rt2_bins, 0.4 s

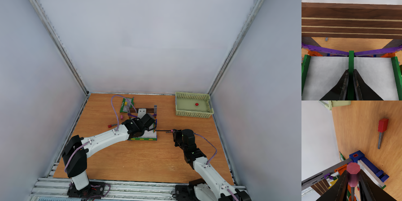R 319 -207 129, 80 29 -53, -55 -1 -84, 16. L 367 9 169, 72 3 -69, 3 -100 -1, 7. Camera -51 -64 895, 63 2 -77, 3 -100 0

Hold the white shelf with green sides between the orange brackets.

0 128 138 128 128 128 128 255 128 128 128 128 128 128 255
